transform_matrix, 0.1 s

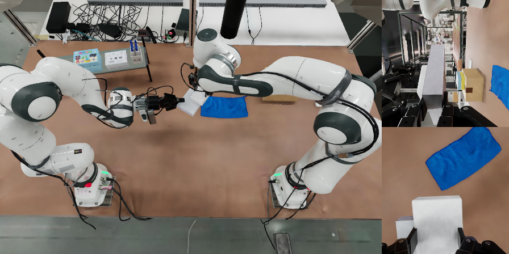R 360 -39 301, 0 -1 -100, -56 -83 0, 59. L 331 54 264, 8 -100 -1, 0 1 -100, 25. Camera -204 25 1159, 40 -2 -91, 1 -100 2
right matrix: 0.827 -0.562 0.002 0.360 -0.562 -0.827 -0.007 -0.039 0.006 0.005 -1.000 0.301; gripper: 0.059
left matrix: -0.997 -0.005 0.083 0.331 -0.083 0.006 -0.997 0.054 0.004 -1.000 -0.007 0.264; gripper: 0.025

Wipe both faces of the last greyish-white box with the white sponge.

right matrix: 0.838 -0.545 -0.006 0.361 -0.545 -0.838 -0.002 -0.045 -0.004 0.005 -1.000 0.298; gripper: 0.020
left matrix: -0.997 -0.005 0.082 0.330 -0.082 0.006 -0.997 0.054 0.004 -1.000 -0.007 0.264; gripper: 0.000
